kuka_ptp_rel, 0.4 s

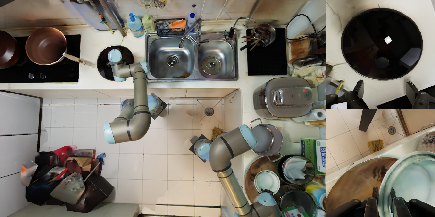R joints -22 -97 113 -97 -78 -37, 30 -686 203, 26 7 -96, 93 23 27, 20. L joints 139 -114 136 -133 -71 -42, 76 688 211, -3 48 -88, -100 -9 -1, 72. Camera 18 -5 1530, 1 12 -99, 65 -76 -9

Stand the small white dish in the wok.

R: PTP_REL {A1 6.49, A2 -7.71, A3 -2.34, A4 10.24, A5 -0.29, A6 -1.59}
R: GRIP(0.5)
L: GRIP(72.2)
